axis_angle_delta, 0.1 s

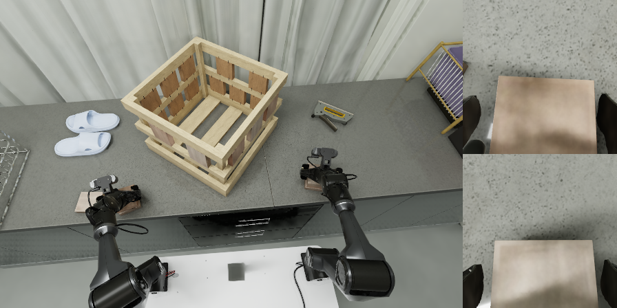R 297 -337 59, 59 -14 -80, -23 -97 1, 90. L 271 397 41, 58 16 -80, 26 -97 -1, 90. Camera -88 1 882, 51 -2 -86, -7 -100 -2

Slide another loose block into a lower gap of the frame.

right position: -0.1 -0.1 -0.5; rotation: -0.77 0.44 -0.46 0.3; gripper: 9.0
left position: 0.1 -0.3 -0.5; rotation: -0.90 -0.41 0.16 0.7; gripper: 9.0
